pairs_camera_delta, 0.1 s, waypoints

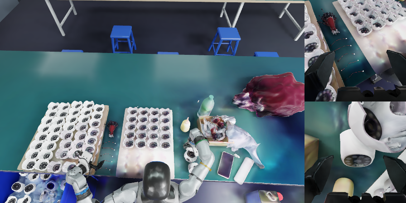R 257 296 1152, 4 54 84, -94 31 -16, 81. L -311 317 971, 43 -25 87, 87 37 -32, 82. Camera 1184, -1 -57 -82

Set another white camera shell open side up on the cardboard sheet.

R: position x=+1 y=+12 z=+18 rotation rx=+0.0 ry=-0.1 rz=+0.1 grip=+1 | L: position x=+0 y=+0 z=+0
